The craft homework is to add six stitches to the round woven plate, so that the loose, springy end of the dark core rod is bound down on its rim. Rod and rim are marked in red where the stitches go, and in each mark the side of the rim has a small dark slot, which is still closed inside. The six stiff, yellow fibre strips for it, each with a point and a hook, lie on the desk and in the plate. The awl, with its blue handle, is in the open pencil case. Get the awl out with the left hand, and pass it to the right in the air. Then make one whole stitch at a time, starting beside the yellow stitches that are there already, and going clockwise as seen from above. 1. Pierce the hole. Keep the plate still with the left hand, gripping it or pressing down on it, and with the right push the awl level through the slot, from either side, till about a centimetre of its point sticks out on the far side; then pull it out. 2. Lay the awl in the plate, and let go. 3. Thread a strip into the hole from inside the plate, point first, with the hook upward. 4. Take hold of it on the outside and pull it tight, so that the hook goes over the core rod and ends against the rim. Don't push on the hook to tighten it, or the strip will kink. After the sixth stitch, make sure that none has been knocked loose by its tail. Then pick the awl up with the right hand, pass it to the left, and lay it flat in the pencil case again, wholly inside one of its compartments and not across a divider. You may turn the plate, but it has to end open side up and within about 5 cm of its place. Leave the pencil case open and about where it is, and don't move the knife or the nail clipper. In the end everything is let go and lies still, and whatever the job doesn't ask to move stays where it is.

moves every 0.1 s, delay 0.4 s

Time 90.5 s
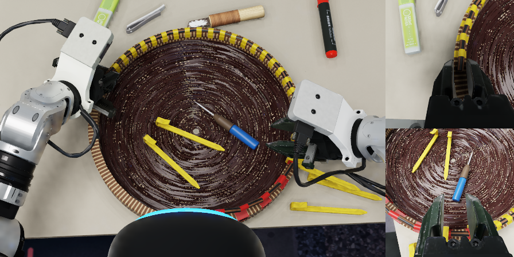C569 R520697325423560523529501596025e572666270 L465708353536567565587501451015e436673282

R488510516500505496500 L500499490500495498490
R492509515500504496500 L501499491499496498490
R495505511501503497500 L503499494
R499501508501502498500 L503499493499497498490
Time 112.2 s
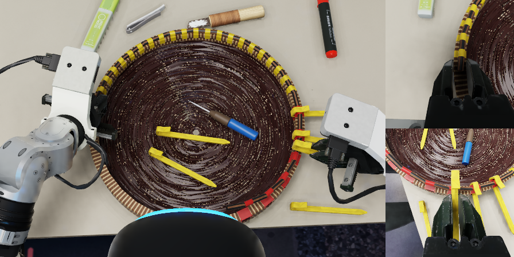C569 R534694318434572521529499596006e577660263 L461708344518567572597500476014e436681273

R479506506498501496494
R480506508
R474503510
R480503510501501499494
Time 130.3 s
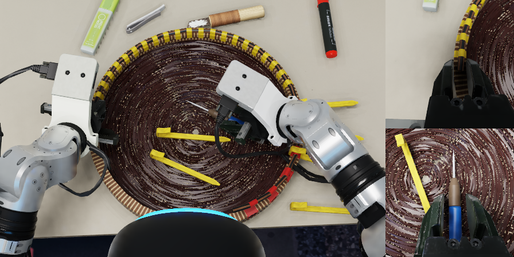C569 R506715338434568531543501590025e556674283 L460708341513567573598500482014e437684271

R499501498500499500488
R499501498
R502493495
R506485492
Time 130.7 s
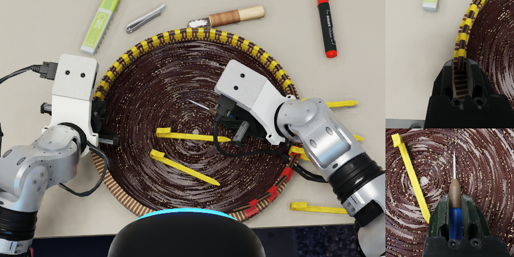C569 R505716339434568531543501590013e555674284 L460708341513567573598500482014e437684271

R515468483500501500490
R522456477
R528449471500502502490
R526446469500502503490
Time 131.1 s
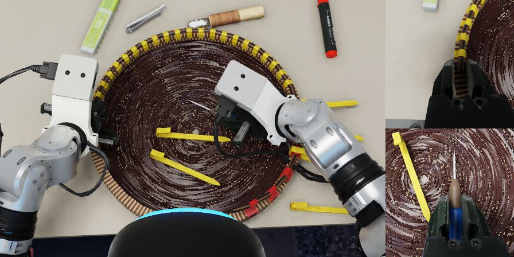C569 R506715338434569530542500591013e557673283 L460708341513567573598500482014e437684271

R525456470502501505490
R523465472503501507490
R521474477504501508490
R521482479506500508490
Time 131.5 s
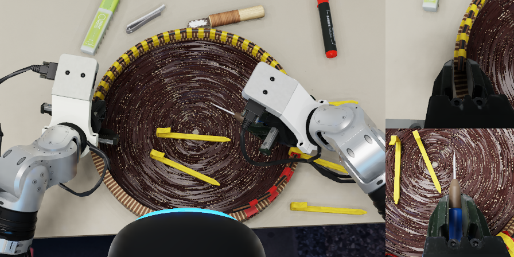C569 R516702331436570532545500589013e567668277 L460708341513567573598500482014e437684271

R524492478506501507490
R525498478507501506490
R524502481506500502490
R524507484505500497490
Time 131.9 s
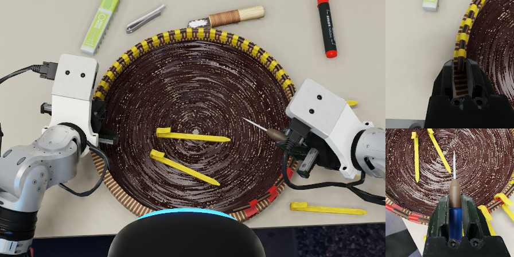C569 R526693321433566534548502588013e575663264 L460708341513567573598500482014e437684271

R524511484502500495490
R521510488501501496490
R517510490500501497490
R514510491500501497490
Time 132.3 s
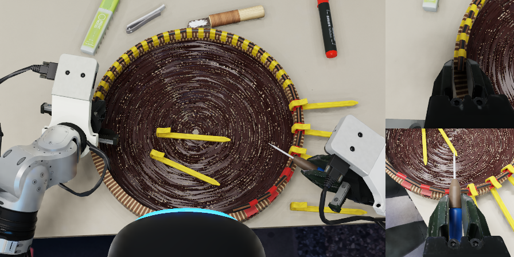C569 R534696311431562537549503587013e578661250 L460708341513567573598500482014e437684271

R513511491499501497490
R511509492
R510507493499501498490
R508507493
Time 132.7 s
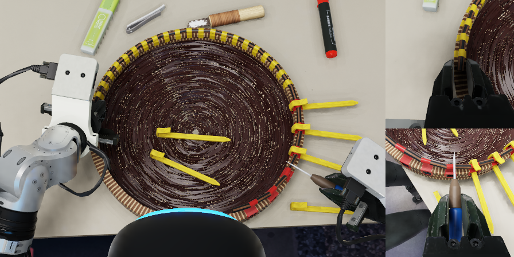C569 R540700307434565538550501587013e578660244 L460708341513567573598500482014e437684271

R508506494
R507505495499501499490
R506506495
R504507496498501498490
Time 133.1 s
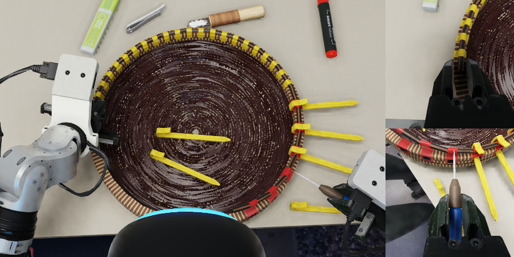C569 R543703304435566538550500586013e578660241 L460708341513567573598500482014e437684271

R503506496
R502505496
R502503497
R502503497
